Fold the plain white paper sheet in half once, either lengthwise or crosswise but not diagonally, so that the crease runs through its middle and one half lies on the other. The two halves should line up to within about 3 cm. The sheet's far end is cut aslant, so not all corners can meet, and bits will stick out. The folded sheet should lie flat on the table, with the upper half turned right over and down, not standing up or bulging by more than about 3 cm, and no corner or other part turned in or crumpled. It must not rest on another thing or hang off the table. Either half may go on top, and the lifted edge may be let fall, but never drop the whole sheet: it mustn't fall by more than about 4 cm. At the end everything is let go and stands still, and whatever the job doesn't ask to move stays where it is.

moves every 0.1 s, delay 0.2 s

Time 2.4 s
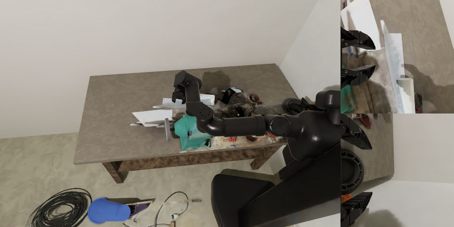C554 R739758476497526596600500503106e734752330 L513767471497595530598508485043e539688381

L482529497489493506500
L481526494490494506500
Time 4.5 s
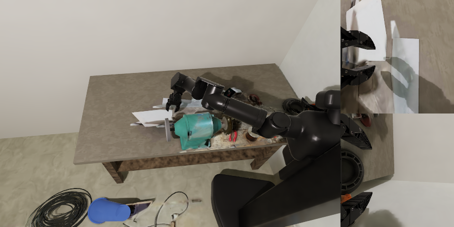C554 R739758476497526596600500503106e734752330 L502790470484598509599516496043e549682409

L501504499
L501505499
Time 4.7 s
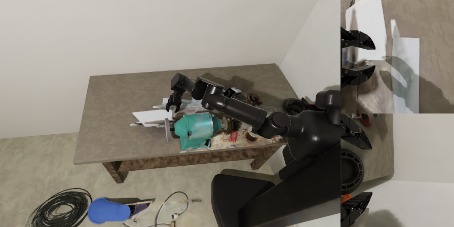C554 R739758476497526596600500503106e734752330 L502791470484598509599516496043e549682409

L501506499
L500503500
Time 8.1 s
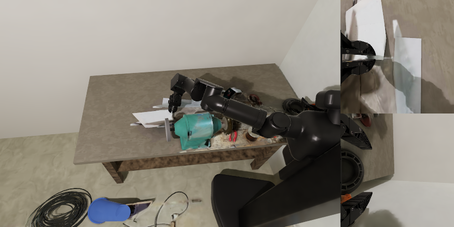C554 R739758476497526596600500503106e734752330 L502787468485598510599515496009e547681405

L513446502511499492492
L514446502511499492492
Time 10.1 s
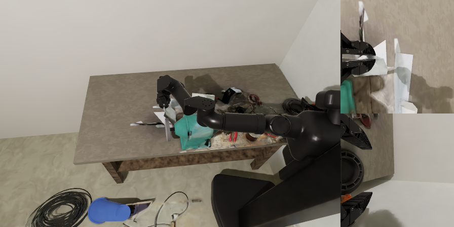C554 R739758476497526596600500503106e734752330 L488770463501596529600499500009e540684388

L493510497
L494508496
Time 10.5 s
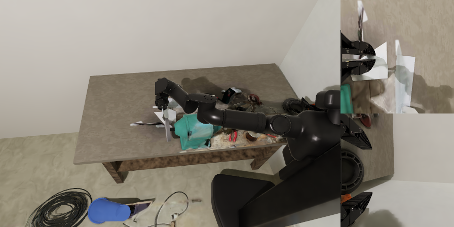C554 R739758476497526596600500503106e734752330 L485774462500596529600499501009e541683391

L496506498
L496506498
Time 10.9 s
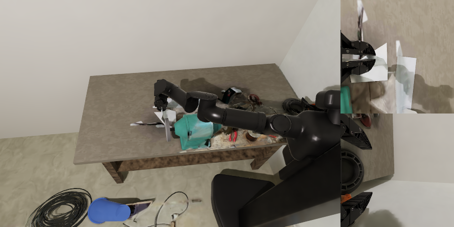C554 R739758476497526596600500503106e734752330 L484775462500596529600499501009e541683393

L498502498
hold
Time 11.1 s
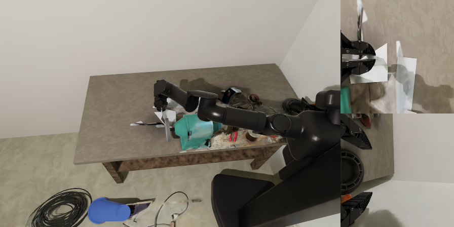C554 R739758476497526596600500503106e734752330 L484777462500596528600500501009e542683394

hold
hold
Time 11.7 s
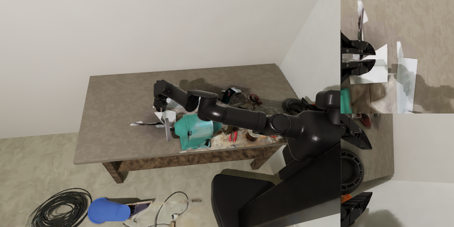C554 R739758476497526596600500503106e734752330 L483777461500596528600500501024e542683394

hold
hold
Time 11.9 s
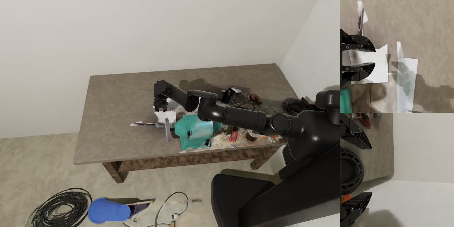C554 R739758476497526596600500503106e734752330 L483777461500596528600500501030e542683394

hold
hold
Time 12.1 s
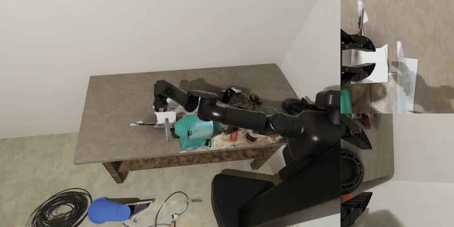C554 R739758476497526596600500503106e734752330 L483777461500596528600500501031e542683394

L502482500500500500540
L505464501500500500540
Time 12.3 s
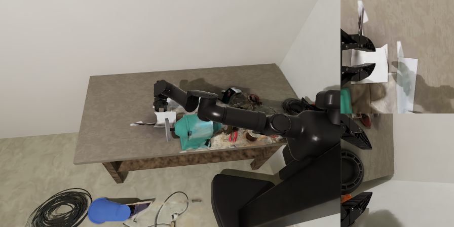C554 R739758476497526596600500503106e734752330 L483777461500596528600500501031e541683393

L516455511503500499540
L524456514504501499540
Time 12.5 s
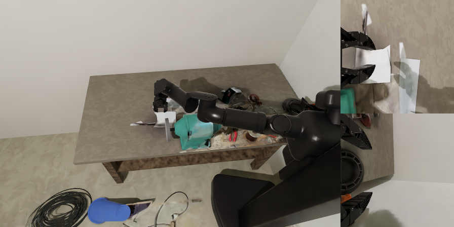C554 R739758476497526596600500503106e734752330 L483773459499597525600501501049e541683391

L531462512503501498536
L535467510502501499525
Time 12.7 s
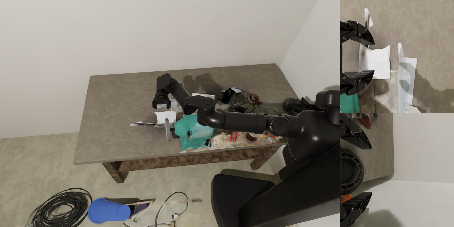C554 R739758476497526596600500503106e734752330 L487763460499597526600501501079e539685386

L522480507502501500513
L509493505
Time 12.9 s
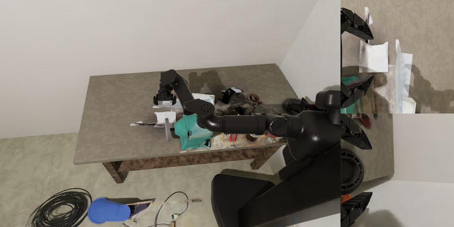C554 R739758476497526596600500503106e734752330 L494756461499596526600500501101e539686383

L500500500
hold
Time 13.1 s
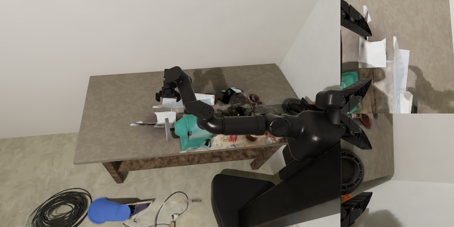C554 R739758476497526596600500503106e734752330 L496754462499596528600501500105e539687382

hold
hold
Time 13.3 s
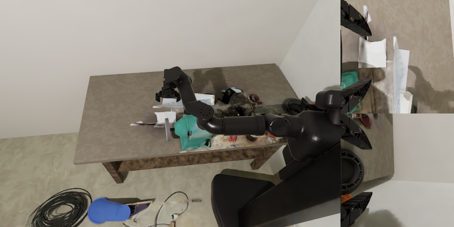C554 R739758476497526596600500503106e734752330 L496754463500596528600500500105e539687382

hold
hold
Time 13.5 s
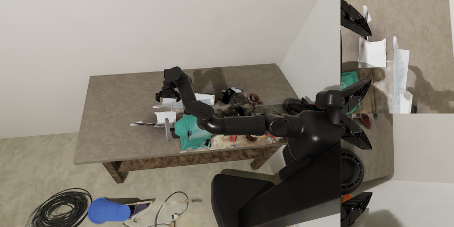C554 R739758476497526596600500503106e734752330 L496754462500596528600500500105e539687382

hold
hold
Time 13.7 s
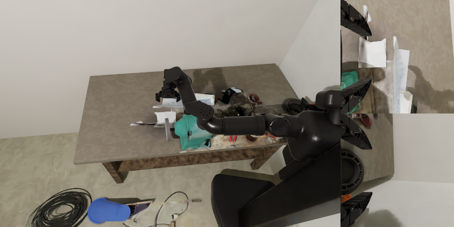C554 R739758476497526596600500503106e734752330 L496754462500596528600500500105e539687382

hold
hold
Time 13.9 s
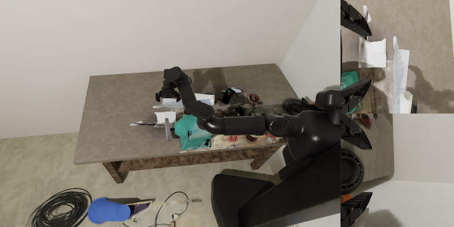C554 R739758476497526596600500503106e734752330 L496754463500596528600500500105e539687382

hold
hold
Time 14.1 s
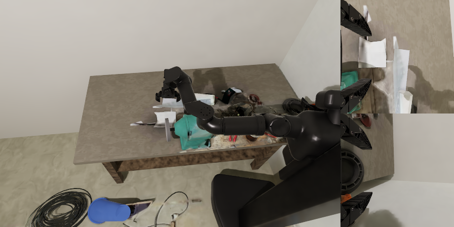C554 R739758476497526596600500503106e734752330 L496754463500596528600500500105e539687382

hold
hold
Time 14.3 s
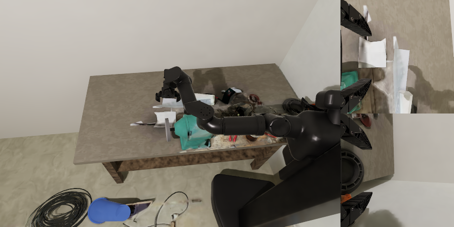C554 R739758476497526596600500503106e734752330 L496754463500596528600500500105e539687382

done
